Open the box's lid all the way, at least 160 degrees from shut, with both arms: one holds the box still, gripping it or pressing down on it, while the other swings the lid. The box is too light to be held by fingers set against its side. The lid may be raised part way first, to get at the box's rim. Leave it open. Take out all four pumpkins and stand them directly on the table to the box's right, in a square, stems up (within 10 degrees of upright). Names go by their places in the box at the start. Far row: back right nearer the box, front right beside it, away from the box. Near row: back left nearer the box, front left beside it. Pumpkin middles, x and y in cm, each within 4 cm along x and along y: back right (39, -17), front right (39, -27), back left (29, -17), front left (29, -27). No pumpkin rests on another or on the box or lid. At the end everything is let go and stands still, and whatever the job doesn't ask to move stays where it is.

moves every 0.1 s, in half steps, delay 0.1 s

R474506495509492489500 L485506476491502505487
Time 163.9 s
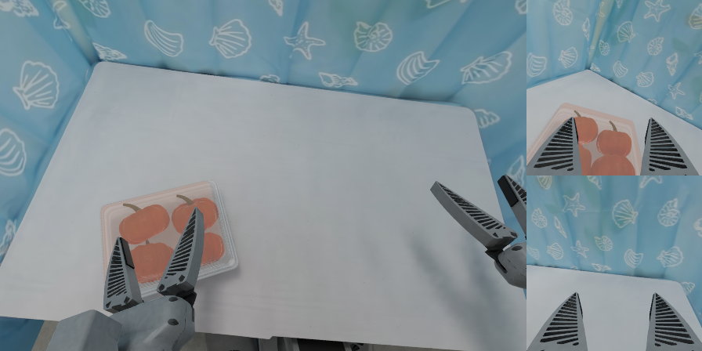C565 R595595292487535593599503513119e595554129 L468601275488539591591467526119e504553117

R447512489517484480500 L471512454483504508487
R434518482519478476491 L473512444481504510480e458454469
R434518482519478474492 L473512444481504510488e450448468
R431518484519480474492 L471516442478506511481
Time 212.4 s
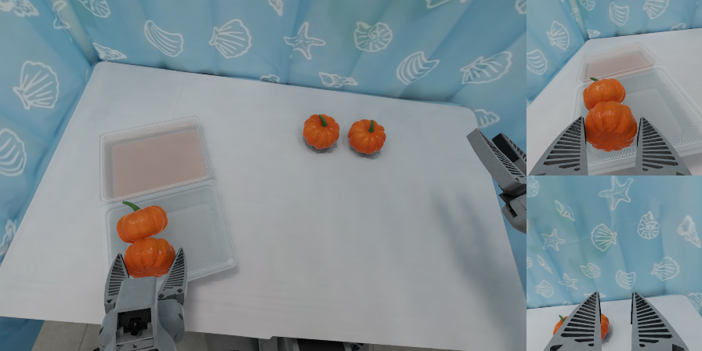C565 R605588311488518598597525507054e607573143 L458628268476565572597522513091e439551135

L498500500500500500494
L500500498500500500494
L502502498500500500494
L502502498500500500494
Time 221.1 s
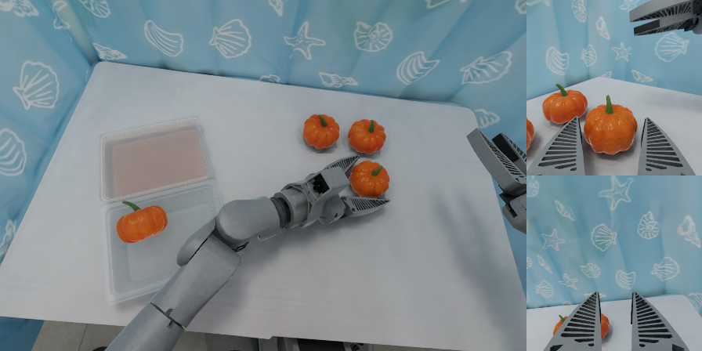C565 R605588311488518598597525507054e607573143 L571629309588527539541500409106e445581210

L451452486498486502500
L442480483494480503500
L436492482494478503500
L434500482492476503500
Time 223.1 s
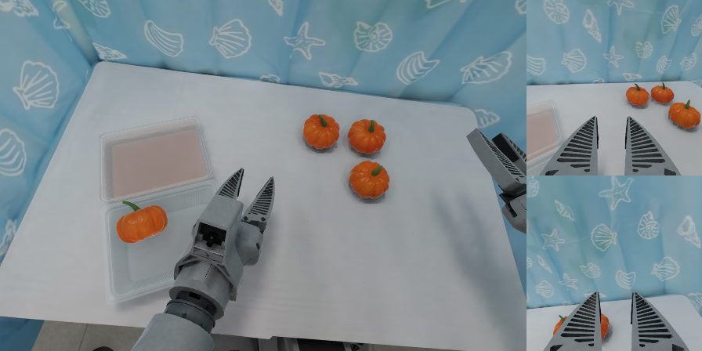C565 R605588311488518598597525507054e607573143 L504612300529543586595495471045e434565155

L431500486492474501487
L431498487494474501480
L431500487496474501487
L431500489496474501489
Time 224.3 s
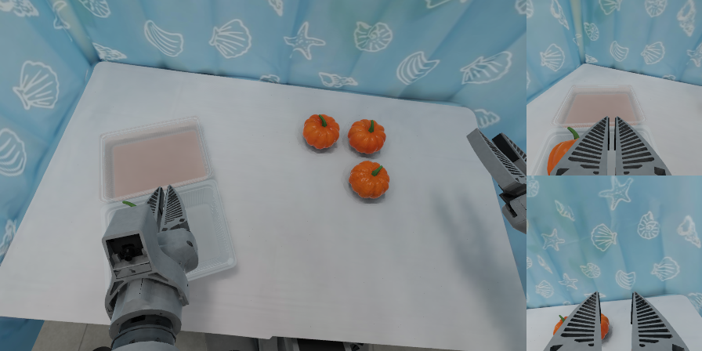C565 R605588311488518598597525507054e607573143 L464612293482554583597498522009e450574145

L456500497498484500500
L472496501500490500500
L478498499500492500500
L476500499498490502500
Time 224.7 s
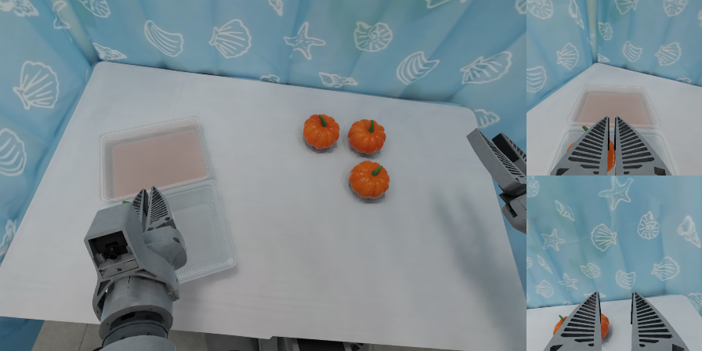C565 R605588311488518598597525507054e607573143 L458612292475555580595499530009e453577146

L476500499498490502500e533526510
L482498502500494500500e535524506
L486496502500494498500
L486496500
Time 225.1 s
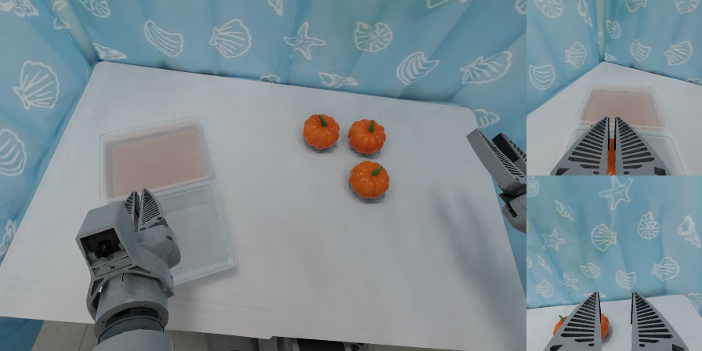C565 R605588311488518598597525507054e607573143 L454613292471556578594500535009e458580147

L486496502500494500500
L488498501
L490498501500496500500
L490500501
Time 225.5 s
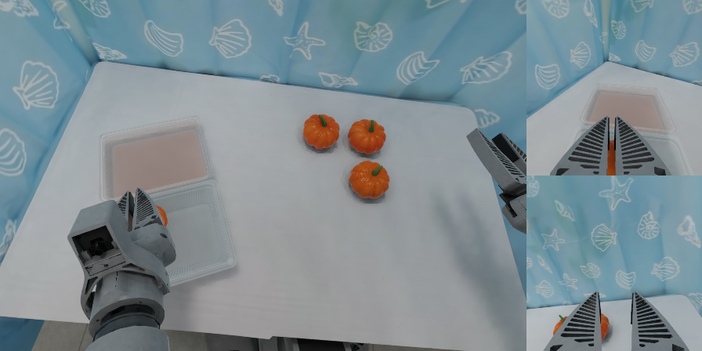C565 R605588311488518598597525507054e607573143 L452613292469556577593500538009e460582148

L494498501e516510504
L496498501e516508502
L498496502
L496496503
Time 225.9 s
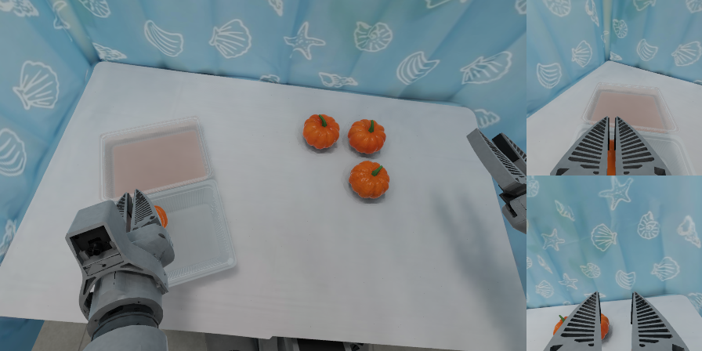C565 R605588311488518598597525507054e607573143 L451613291468557576592500539009e462583149

L496496503
L498498502
hold
hold
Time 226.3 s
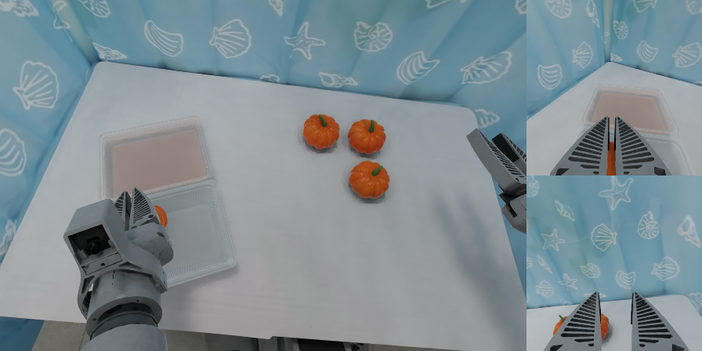C565 R605588311488518598597525507054e607573143 L451612292468556576592500539009e462583149

hold
L501512494500498500500
L504524486500496500500
L509530479
L509528477500496500500
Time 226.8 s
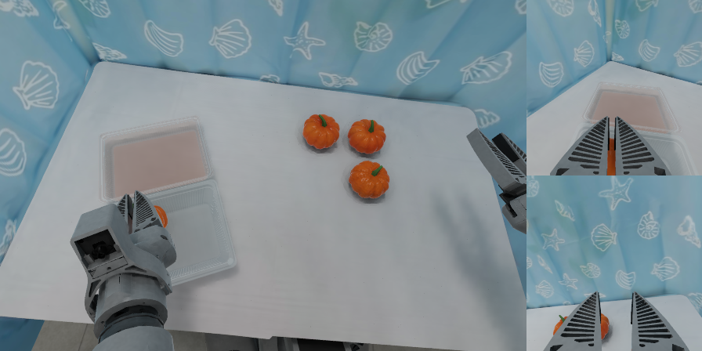C565 R605588311488518598597525507054e607573143 L451615291466556576591500541009e462582146

L511522473e518484466
L514518469e519482464
L516514466
L517514464
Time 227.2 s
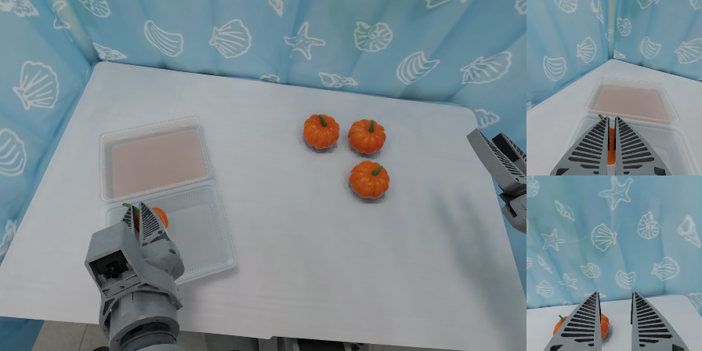C565 R605588311488518598597525507054e607573143 L453617286465554576591500542009e464578140

L516490466
L512458471
L505462456505500495500
L501478446511500489500
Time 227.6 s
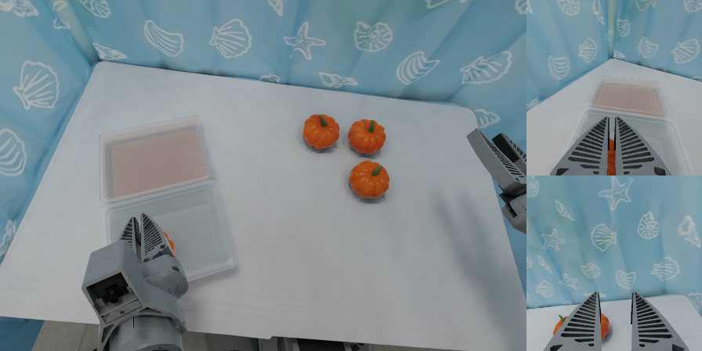C565 R605588311488518598597525507054e607573143 L455613280465555576591499542009e465573134

L501498456505500493500
L501508458509498489518
L501504462520498482518
L495514459514498486511
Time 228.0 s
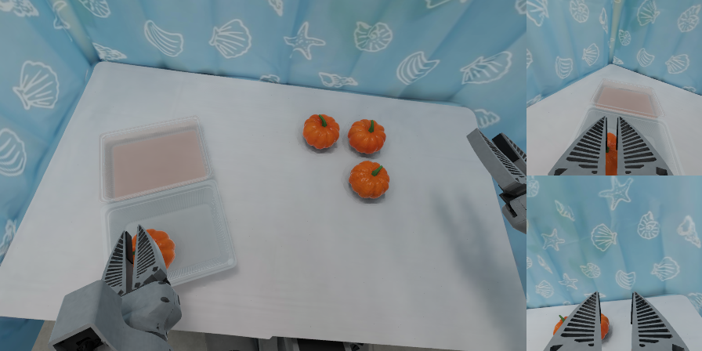C565 R605588311488518598597525507054e607573143 L456610273470549582590487541021e467558120

L492516463512496487506
L495510471516496486505
L495510473516496486500
L496510479509498491500
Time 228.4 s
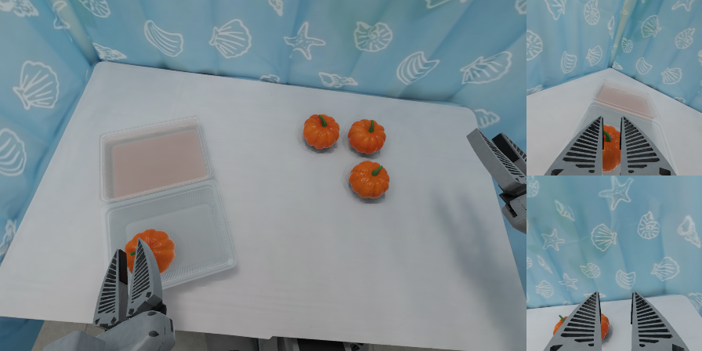C565 R605588311488518598597525507054e607573143 L455612268473542587588473540029e471546113

L498510484507498491500
L500508486509498491500
L498506486509498491500
L497506488509498491500
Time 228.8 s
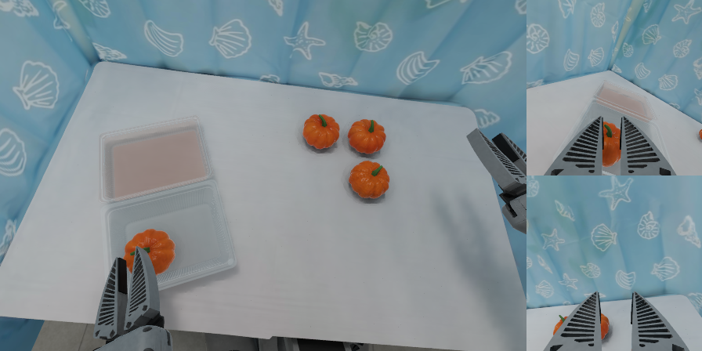C565 R605588311488518598597525507054e607573143 L455613265475537589585465539030e474543111

L497506488509498491500
L497506490509498493500
L499506492
L499502496
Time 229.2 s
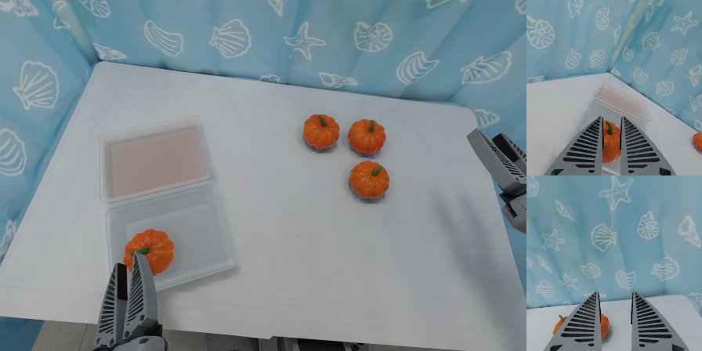C565 R605588311488518598597525507054e607573143 L455614263476533591583459537030e476543111

hold
hold
L492510517
L486520535
L489520537
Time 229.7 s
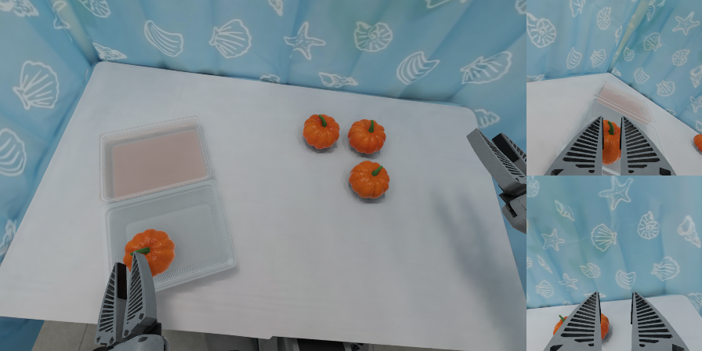C565 R605588311488518598597525507054e607573143 L454615265475533591583458537030e475545112

L494514530
L497514522
L498516520
L500510514500500500477
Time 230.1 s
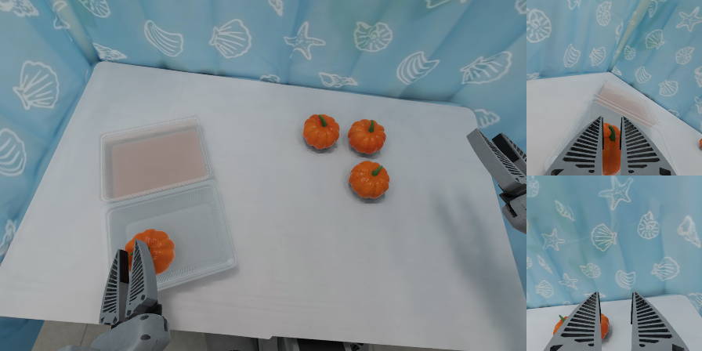C565 R605588311488518598597525507054e607573143 L453618270475533591583458537030e474552115

L501504506500500500477
L500502502498500500491
hold
hold
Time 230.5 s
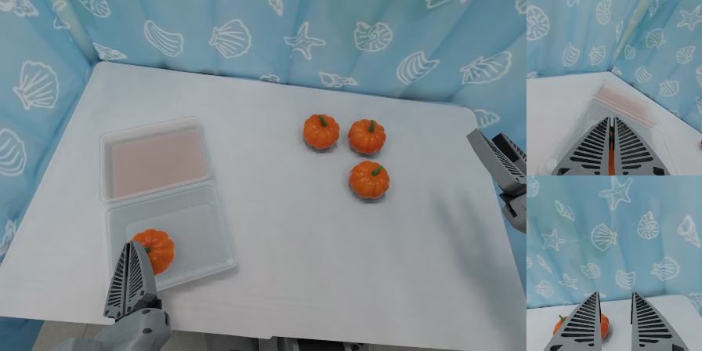C565 R605588311488518598597525507054e607573143 L453619271475533591583458537005e474553116

hold
hold
hold
L500488500
L500476500
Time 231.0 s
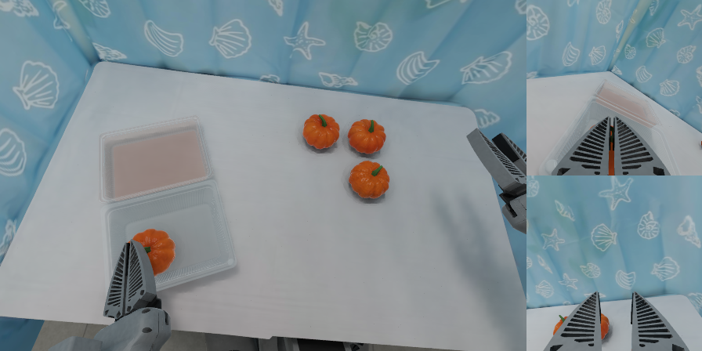C565 R605588311488518598597525507054e607573143 L453619272475533591583458537005e473553116

L500448498
L502430496
L504420497
L502420496
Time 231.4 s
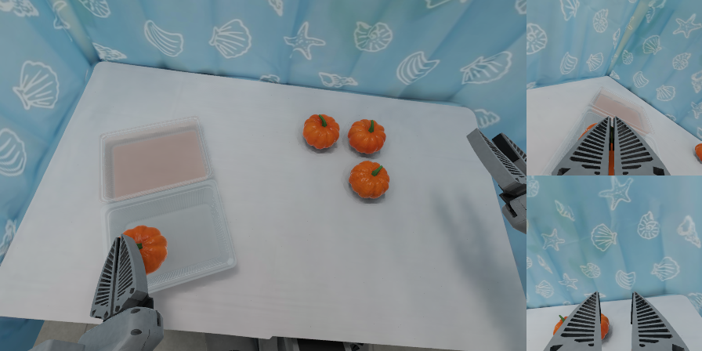C565 R605588311488518598597525507054e607573143 L452608272475533591583458538005e473548114

L502452498
L504486499
hold
hold
